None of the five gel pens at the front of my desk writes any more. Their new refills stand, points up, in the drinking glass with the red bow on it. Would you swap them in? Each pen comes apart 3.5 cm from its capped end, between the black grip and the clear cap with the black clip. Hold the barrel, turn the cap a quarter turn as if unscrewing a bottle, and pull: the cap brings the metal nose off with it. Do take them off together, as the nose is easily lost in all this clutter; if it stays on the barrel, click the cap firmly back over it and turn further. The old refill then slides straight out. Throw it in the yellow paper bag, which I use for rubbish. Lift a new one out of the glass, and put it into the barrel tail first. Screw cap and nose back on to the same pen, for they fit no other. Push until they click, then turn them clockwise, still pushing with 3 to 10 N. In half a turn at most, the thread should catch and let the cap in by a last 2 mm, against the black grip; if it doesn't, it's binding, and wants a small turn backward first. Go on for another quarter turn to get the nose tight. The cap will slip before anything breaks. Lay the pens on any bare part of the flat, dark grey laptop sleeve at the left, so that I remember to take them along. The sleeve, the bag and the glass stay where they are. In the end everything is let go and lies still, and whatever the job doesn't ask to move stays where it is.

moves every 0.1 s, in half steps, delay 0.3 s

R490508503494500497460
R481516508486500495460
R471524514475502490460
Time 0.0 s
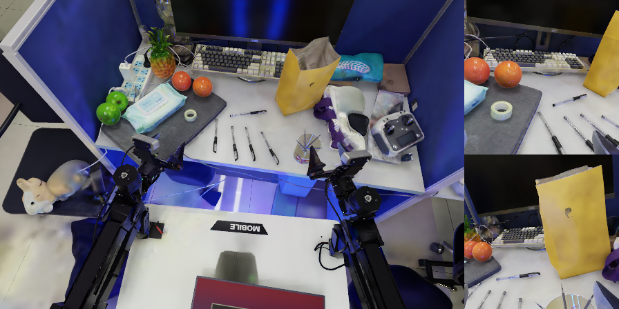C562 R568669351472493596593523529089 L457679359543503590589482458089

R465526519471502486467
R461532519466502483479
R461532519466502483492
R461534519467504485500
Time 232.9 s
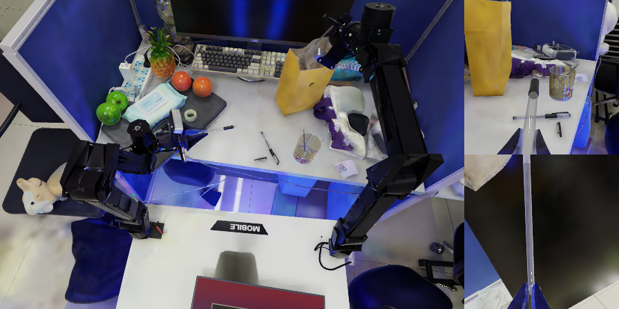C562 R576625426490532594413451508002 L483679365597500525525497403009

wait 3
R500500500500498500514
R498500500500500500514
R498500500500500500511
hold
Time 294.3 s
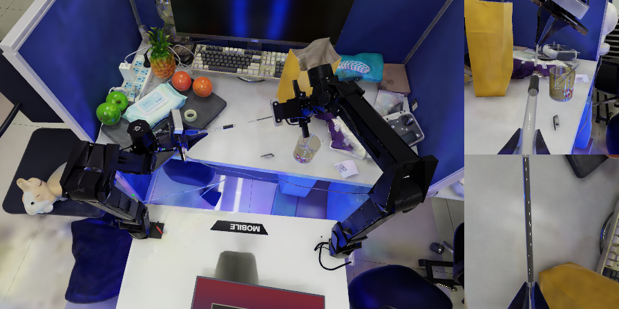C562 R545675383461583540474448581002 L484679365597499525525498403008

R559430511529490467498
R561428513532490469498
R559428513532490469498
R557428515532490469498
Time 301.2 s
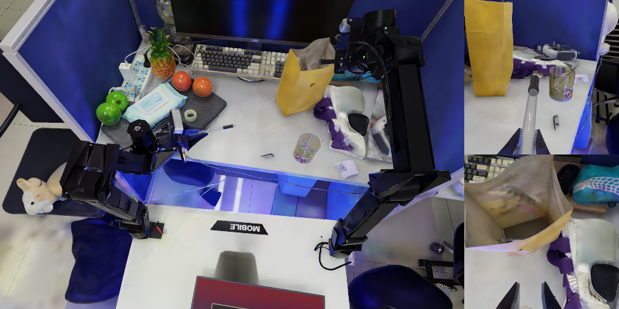C562 R576640397496576565600501504015 L484679365597499525525498403008

R496554452472510502500
R496560450470510502500
R496560450470510502500
R496562450470510502500
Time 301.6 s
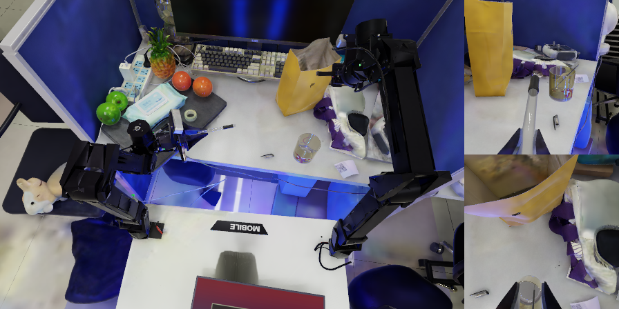C562 R575649388498586551600503498015 L484679365597499525525498403008

R496564448470510502500
R496562450472508502500
R496560448472510500500
R494562446470510502500
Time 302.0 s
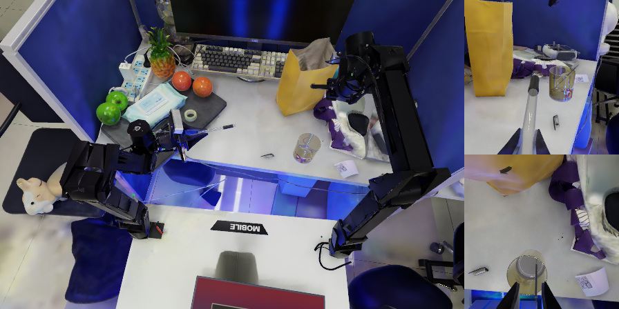C562 R574661380499594535600504492015 L484679365597499525525498403008

R496560448470510502500
R496556452472508502500
R494550456474508502500
R493546460476506502500
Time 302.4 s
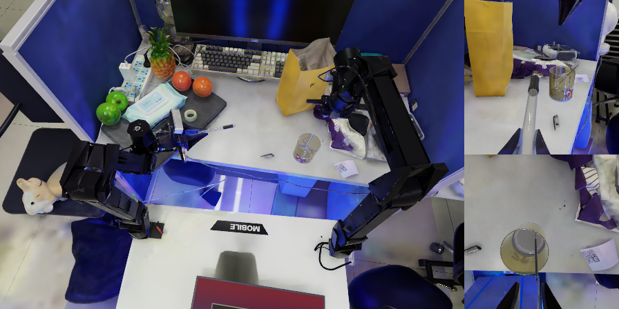C562 R573670373500598522599503488015 L484679365597499525525498403008

R495538466480506502500
R496530470482504501500
R496524474484504501500
R496522474486504501500
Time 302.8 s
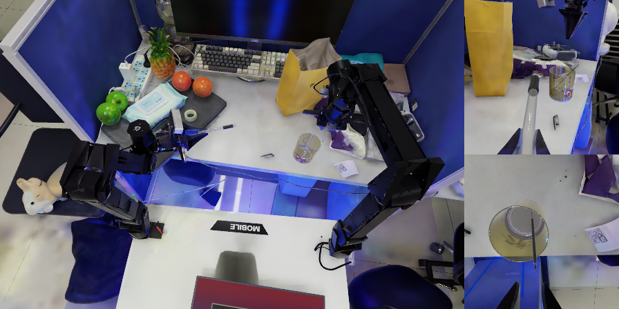C562 R572679368500600510599501484015 L484679365597499525525498403008

R498520476486504501500
R498518478488504501500
R498518478488504501500
R498518478488504501500
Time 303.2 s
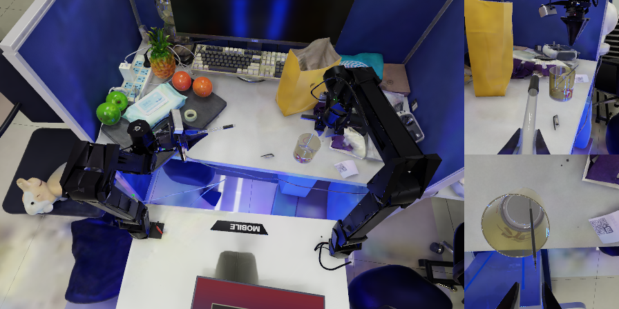C562 R572682365500600504598501482015 L484679365597499525525498403008

R498514480490502501500
R499510484492502501500
R499506488492502501500
R499504488494502500500
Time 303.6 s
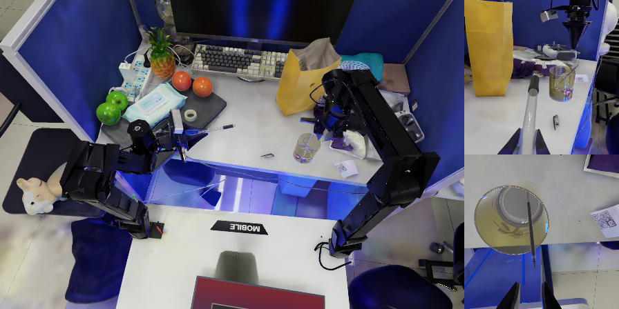C562 R572685363500600500598500481015 L484679365597499525525498403008

R499504488494500500500
R499502488494500500500
R499500488
R499500492
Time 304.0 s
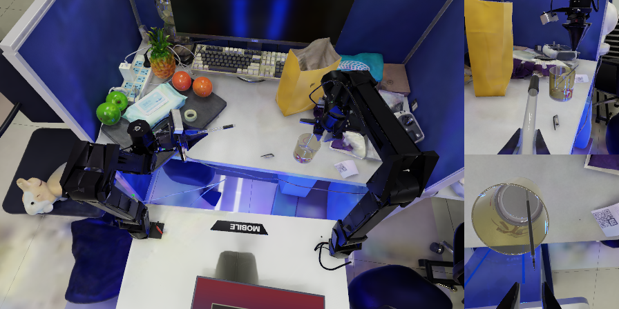C562 R572686363500600499598500480015 L484679365597499525525498403008

hold
hold
hold
hold
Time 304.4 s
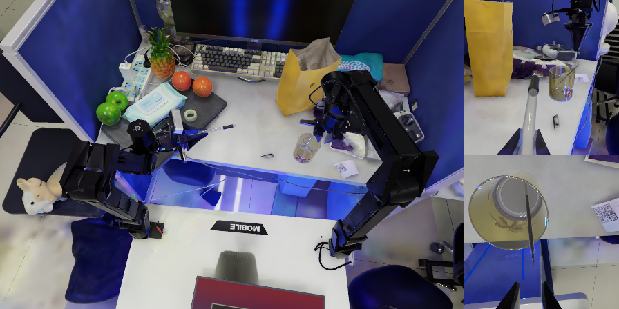C562 R571686361500600497598500480015 L484679365597499525525498403008

R500510500500494500500
R498518500500486500500
R496534500500476500500
R496544502502466502500
R496552504502472502500
R499552506504482502500
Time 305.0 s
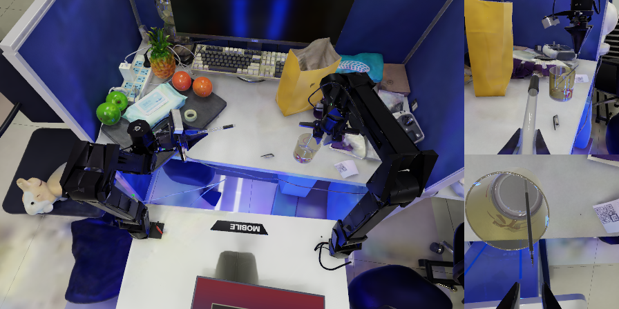C562 R571688361500600496599499485015 L484679365597499525525498403008

R499540506504492500500
R499528506
R500514506
R502506504
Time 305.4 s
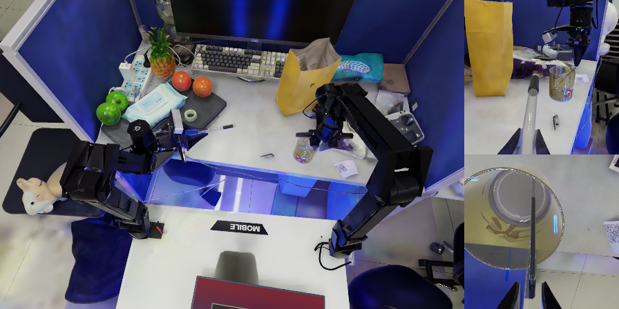C562 R571698360500600495600500498015 L484679365597499525525498403008

R502502504
hold
R502502502500498500484
R502502502500498500484
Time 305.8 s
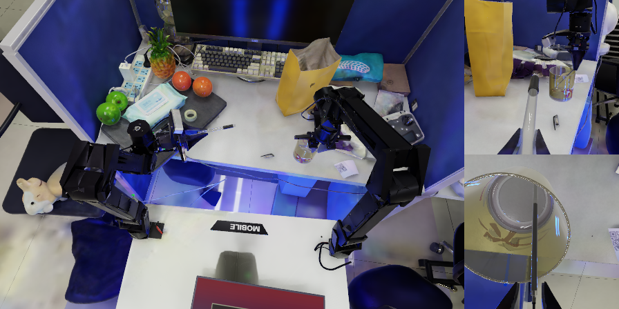C562 R571700360500600496600500499015 L484679365597499525525498403008

R500502502502498500495
hold
hold
hold
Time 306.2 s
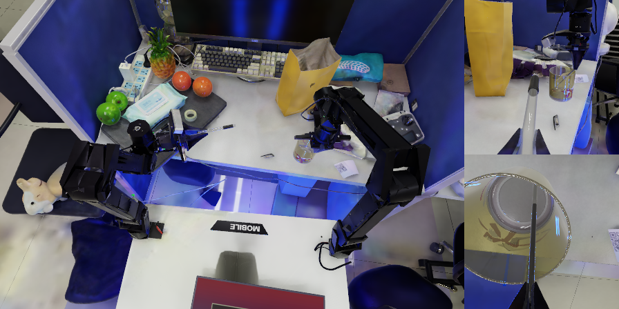C562 R571700360500600496600500500001 L484679365597499525525498403008

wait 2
R502480496
R501458490
R501432468
R502418450
R501418440504502500499
R503422440512502501499
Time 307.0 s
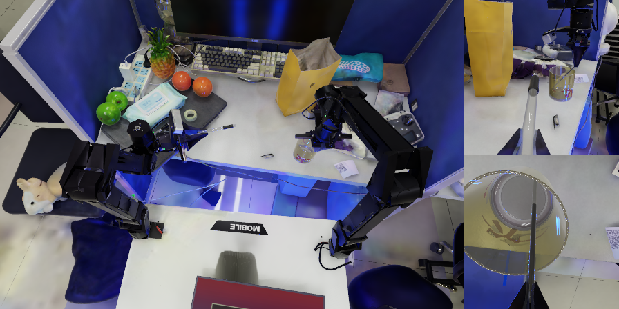C562 R571696360499600498600501500001 L484679365597499525525498403008

R502436452524502504499
R503450464531500507499
R480456498529492512499
R456454528527482514499
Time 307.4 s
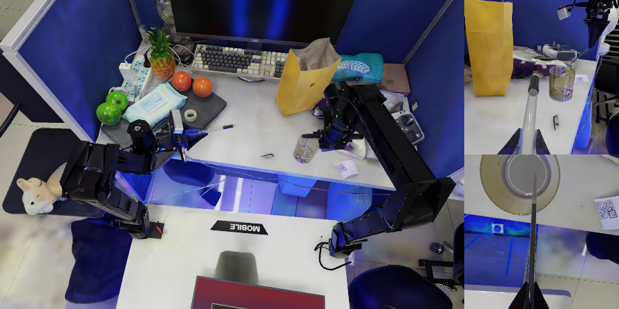C562 R571680350498600508600502501001 L484679365597499525525498403008

R442460547517476517499
R442464551511476515499
R444470551507476513499
R444470549507474513499
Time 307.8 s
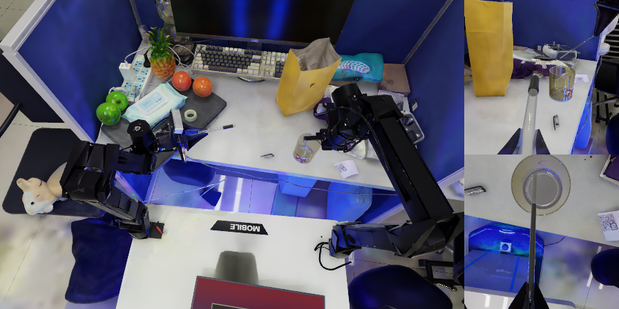C562 R567673351491597522599507508001 L484679365597499525525498403008

R442470549507474513499
R444470547507474513499
R449472540505478512499
R455474536505480512499
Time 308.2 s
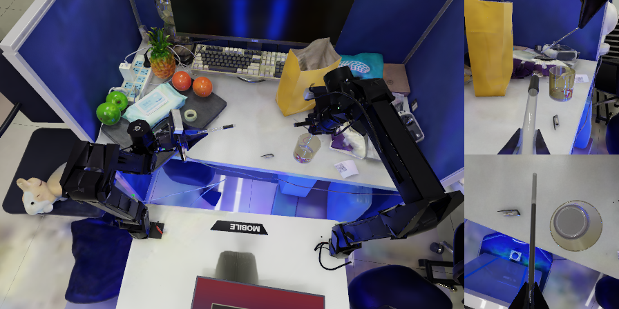C562 R557668361480595525596514523001 L484679365597499525525498403008

R471484518516444495499
R486490503528408478499
R494492497537386467499
R496494494541380464499
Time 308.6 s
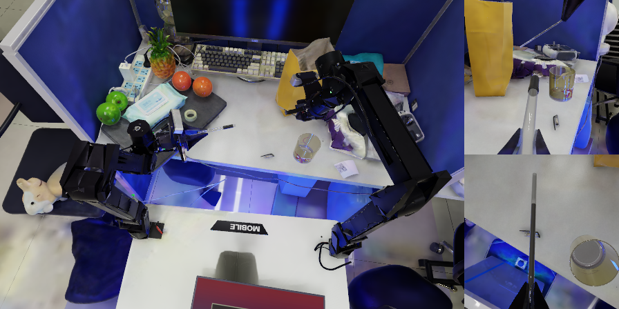C562 R548664370470592525589517543001 L484679365597499525525498403008

R498496496541378464499
R498494496541378462499
R494496500531416481499
R490500503520452498499
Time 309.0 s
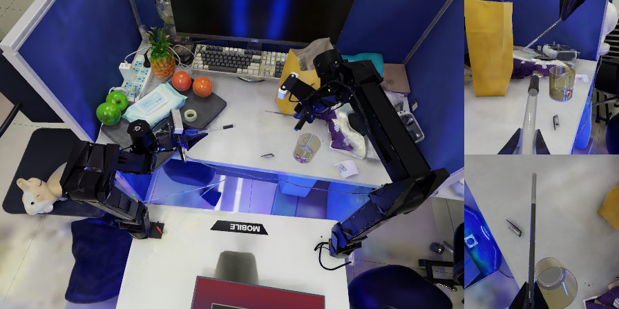C562 R548665369471592525538487592001 L484679365597499525525498403008

R481506508515468515499
R475506512516468523499
R471506514518466527499
R469506515518466527499
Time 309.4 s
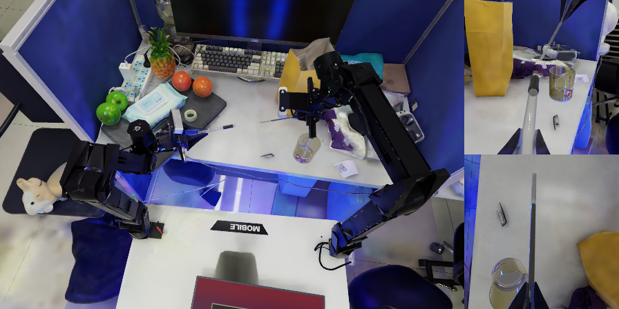C562 R547667370466590526498471596001 L484679365597499525525498403008

R463502513518468527499
R463500509516472523499
R466500507512476519499
R472498502507484513499
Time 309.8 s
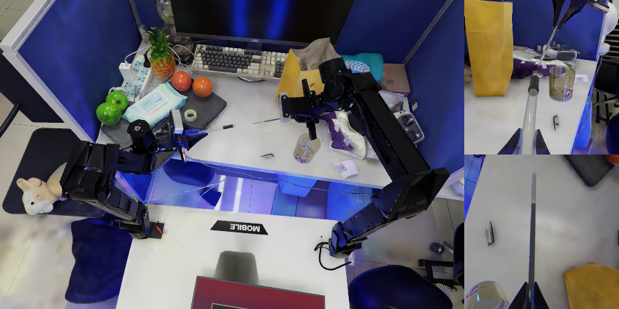C562 R544670373451583527486462592001 L484679365597499525525498403008

R476496498503492510499
R477492494503494508499
R477492494501494508499
R477492494501496508499
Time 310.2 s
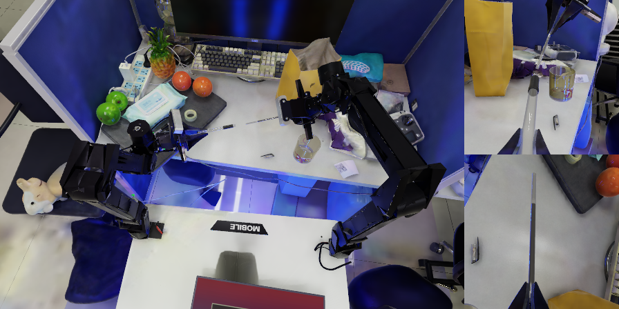C562 R539671374441577526479455587001 L484679365597499525525498403008

R477492494501496508499
R481492494500496506499
R490490495
R494492495
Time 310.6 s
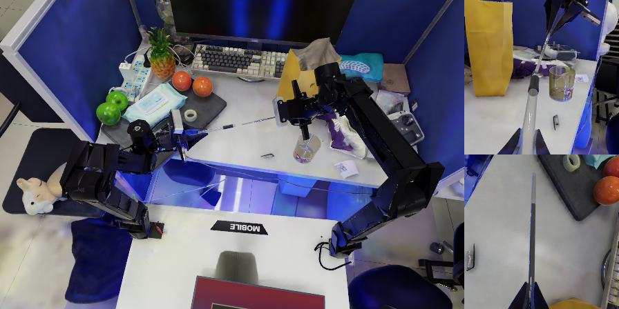C562 R536672374439575525477453585001 L484679365597499525525498403008

R494492495
R494490495
R494490495
R496492494
R498494496
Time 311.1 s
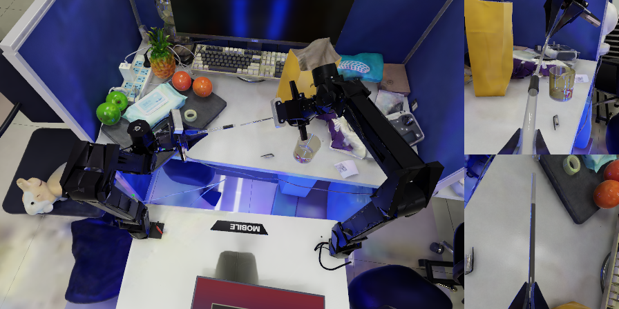C562 R535672374438574525477452585001 L484679365597499525525498403008

R498496498
hold
hold
hold
